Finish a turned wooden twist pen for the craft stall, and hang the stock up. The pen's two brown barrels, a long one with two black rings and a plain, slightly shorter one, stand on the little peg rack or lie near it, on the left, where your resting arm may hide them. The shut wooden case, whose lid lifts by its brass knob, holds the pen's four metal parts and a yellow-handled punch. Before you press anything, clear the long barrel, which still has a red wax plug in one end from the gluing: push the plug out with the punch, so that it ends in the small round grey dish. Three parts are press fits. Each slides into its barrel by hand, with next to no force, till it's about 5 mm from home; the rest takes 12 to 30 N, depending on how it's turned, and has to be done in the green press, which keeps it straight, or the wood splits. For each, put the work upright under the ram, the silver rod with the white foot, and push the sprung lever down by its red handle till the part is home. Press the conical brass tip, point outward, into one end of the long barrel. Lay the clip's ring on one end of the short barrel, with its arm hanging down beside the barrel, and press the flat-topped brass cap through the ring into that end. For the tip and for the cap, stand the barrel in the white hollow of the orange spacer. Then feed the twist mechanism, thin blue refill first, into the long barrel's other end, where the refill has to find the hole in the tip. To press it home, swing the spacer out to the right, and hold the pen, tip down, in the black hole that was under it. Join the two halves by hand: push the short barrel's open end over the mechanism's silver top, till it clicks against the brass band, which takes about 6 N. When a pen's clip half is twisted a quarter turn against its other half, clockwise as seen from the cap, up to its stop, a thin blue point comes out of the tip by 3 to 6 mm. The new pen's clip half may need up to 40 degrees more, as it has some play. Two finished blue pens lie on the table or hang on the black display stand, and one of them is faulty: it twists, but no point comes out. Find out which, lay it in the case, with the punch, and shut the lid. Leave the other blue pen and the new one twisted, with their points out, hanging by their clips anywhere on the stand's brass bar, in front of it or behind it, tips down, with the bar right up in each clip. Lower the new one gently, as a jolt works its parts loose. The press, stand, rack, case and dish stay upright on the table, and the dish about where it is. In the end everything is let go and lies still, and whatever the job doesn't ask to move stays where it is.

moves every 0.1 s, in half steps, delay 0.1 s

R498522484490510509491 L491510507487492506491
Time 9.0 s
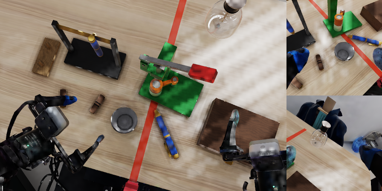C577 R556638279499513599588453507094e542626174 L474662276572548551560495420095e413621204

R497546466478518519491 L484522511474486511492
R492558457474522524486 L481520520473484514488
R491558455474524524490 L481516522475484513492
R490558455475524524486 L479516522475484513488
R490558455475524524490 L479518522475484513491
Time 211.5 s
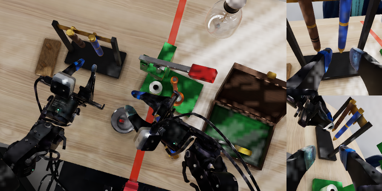C577 R491671288423513563542436564034e546638211 L470679313542514590590501457027e424637232

L508500506
L507500509
L505500505
L503500503
hold
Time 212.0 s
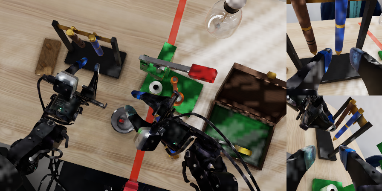C577 R491671288423513563542436564034e546638211 L471679314543513589590501456027e425638234

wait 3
L508504512
L511506524498498501500
L510502522
L510498520
L509502516
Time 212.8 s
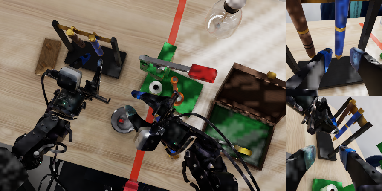C577 R491671288423513563542436564034e546638211 L473679317543513590590500457027e427638236

L507502517
L506502513
L506502513
L508500512
L508500514
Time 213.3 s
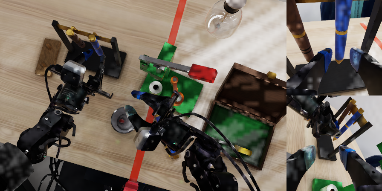C577 R491671288423513563542436564034e546638211 L475680321542514590590500457027e430639238

L505500511
L502500508
hold
L500500500498500501473
L502500499500500500473
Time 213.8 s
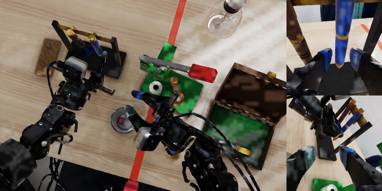C577 R491671288423513563542436564034e546637211 L475681322542514589590500457016e431639240

L500498500500500500484
L498500501500500500484
L498500501501500502484
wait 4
R529496494507492502500 L499490498
R559494488512484505500 L499480498
R583498491515484502500 L498472501
R560498500510492499500 L496480501
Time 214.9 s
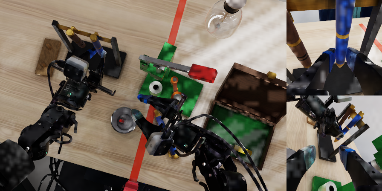C577 R498670285417506555538434564034e549636213 L477678322544515589590501455016e429639239

R554490493508490500500 L494480502
R559478481511482503500 L492476502
R575480479511482501500 L492470502501496498490
R551488490508490498500 L492480502
R530474481499490496500 L492482502
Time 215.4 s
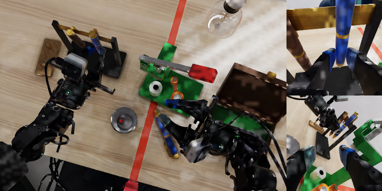C577 R512667282411500546533430563034e555632215 L477673321544514589590500456016e426638238

R519452465495484497500 L492478502
R522442454495482497500 L492472502
R516464467497488497500 L492480502
R509462466495490497500 L492490502
R506448461491486496500 L492496502
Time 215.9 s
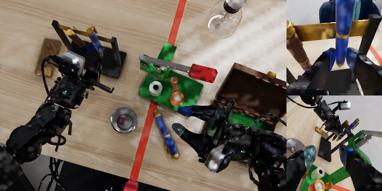C577 R515656274407503536524432569034e563625210 L476670321544515589590500456016e424637237

R508438454490484494500 L495496504
R508458469495490495500 L495496504
R505458465495490497500 L488492480
R503450460491488496500 L483490453
R504438453491484496500 L482494435501502502490
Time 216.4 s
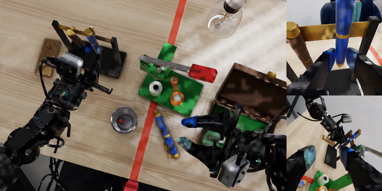C577 R516643265404508525515436576034e569617204 L474668318543513589590500457016e422636235

R504460470495490495500 L487500454
R483486490 L506496461505516505490
R461500501498498499500 L524486458513528509490
R466498499 L533486455513536511490
R485496498 L538490456513538511490
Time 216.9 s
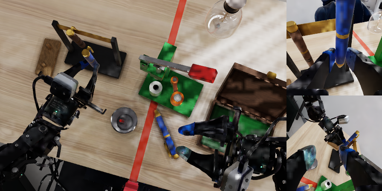C577 R513639262403511521510438578034e572612202 L477666307555510583582509444016e416632231

R497500497 L537488463515536510490
Re506490507 L538486464515536510490
Re506490507 L538484466515536510490
L539482468515536510490
L539482468515538510490
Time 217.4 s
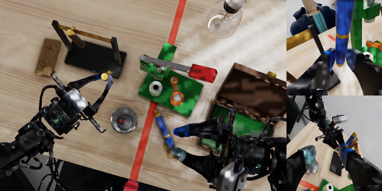C577 R512639261403510520510439579034e572612202 L486663297577508563560524424016e413629234

L539480468515538510490
L537482469517536510490e499496517
L539482468517536510490e500498516
L539482468515534508490
L539478470515534508490
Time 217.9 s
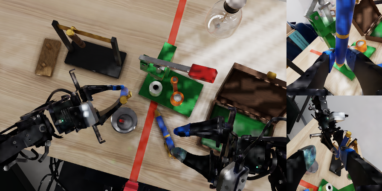C577 R512639261403511520510439579034e572612202 L495660289592509539533539414016e412627239

L538482466515536510490
L537482469517536510490
L537480469517536508490
L539480468517538508490
L536480471514534506490
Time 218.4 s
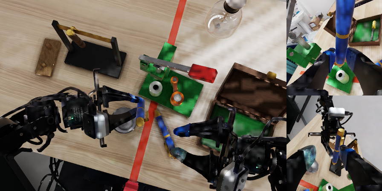C577 R512639261403510520510439579034e572612202 L504658279598517507497553415016e413627246

L533480478512528505490
L529482479509522504490
Re504492507 L520486488506514500490
Re504492507 L516490489504512501490
L516492489505512503490
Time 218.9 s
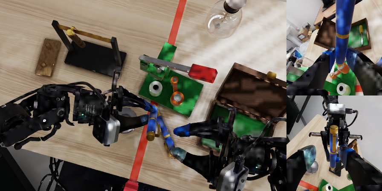C577 R512639261403510520510439579034e572611203 L509655275597521492480558421016e416627251

L515492487504512501490
L516490489504512501490
L515492487504512501490
L516490489504512501490
L514492490502510501490
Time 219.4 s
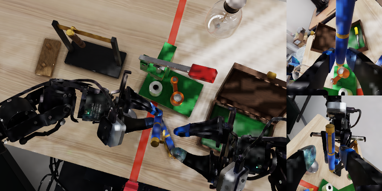C577 R512639261403510520510439579034e573611203 L511654273596524484472560425016e418627253

L509492495
L505496496e499494511
L503498497e498494509
hold
hold
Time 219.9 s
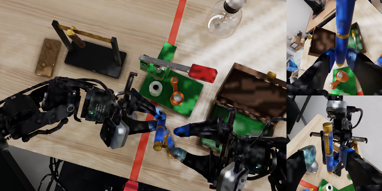C577 R512639261403510520510439579034e573611203 L513654271595525481469560427016e418626255

hold
hold
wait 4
R488500503501502502500
R479500506501504504500
R474500503500504506500
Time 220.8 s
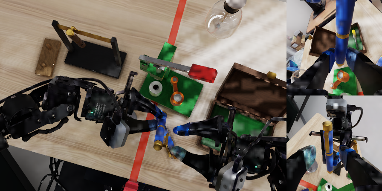C577 R511639262403511522511438578034e573611203 L513653271595525481469561427016e419626255

R477500500500504506500
R485502498
R487500499
R484500500
R482500501
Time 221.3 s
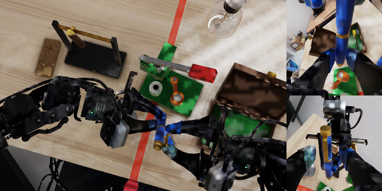C577 R508639263403509524514438577034e572613203 L513653271595525481469561427016e418626255

R482502501
R487502499
R491500498
R495500497499498502465
R497500497499498502465
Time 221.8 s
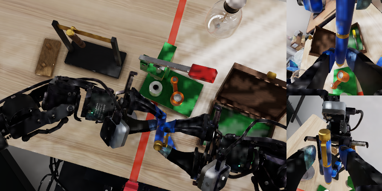C577 R505639263403508525515438577028e571614203 L513653271595525481469561427016e418626255

R498500499498500501479
R498500501501500502485
R498498501501500502485
R498498501500500500485
hold
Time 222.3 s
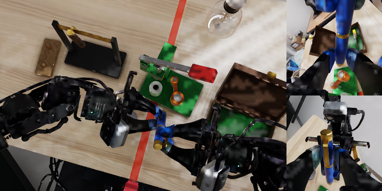C577 R505639263403508524514439578016e571614203 L513653272595525481469561427016e418626254

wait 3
R501498502503512510490 L500500500497486490490
R501498504505526519490 L501498502497472480490
R499502498502530522490 L501502496493468475490
R499504496500530523490 L500504492491470476490
R501504498503530524490 L500504494491470476490
R502504499503530524490 L500506494491470476490
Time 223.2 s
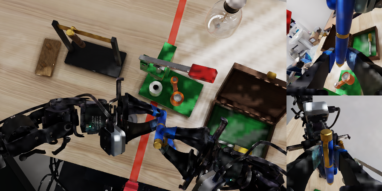C577 R505638264411491545541440568016e569616198 L513652273600507503498562421016e417629247

R502504499503530524490 L502504493491470476490
R502504499503530524490 L502504493491468476490
R502504499503530524490 L500504494491468476490
R501504498503530524490 L500504492491470476490
R502504499503530524490 L500504494491470476490
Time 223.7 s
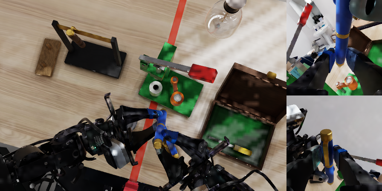C577 R506638265430472565568448551016e564621193 L513651274594486531534554423016e420634237

R504504499503530524490 L503504495491470476490
R502504499502520516490 L503504495494482485490
R500504500500508506490 L503504495496494495490
R500500500
hold
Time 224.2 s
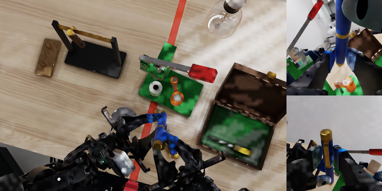C577 R507639264446463575582457538016e558625189 L513652273586477546552545427016e425638230

hold
L499498498502500499518
L499498498502500499518
L499500498500500500515
hold
L499502502
